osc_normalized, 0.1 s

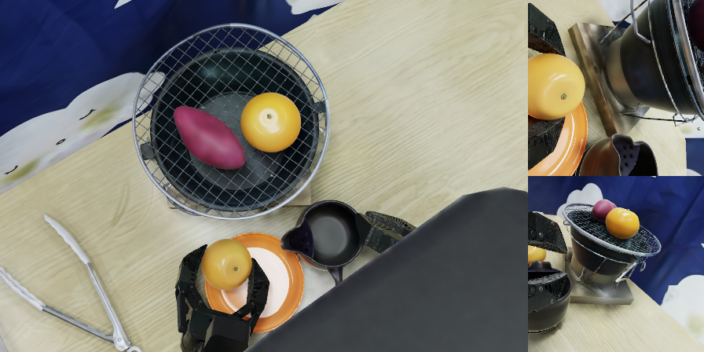R 151 -138 159, 83 33 -45, -19 -59 -79, 27. L 221 40 24, 65 -56 -51, -73 -65 -21, 72. Camera 159 16 1007, 13 -8 -99, -53 -85 0

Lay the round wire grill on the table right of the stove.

[0.050, 0.003, 0.030, 0.172, -0.031, -0.027, 0.40, 0.000, 0.000, 0.000, 0.000, 0.000, 0.000, -0.16]
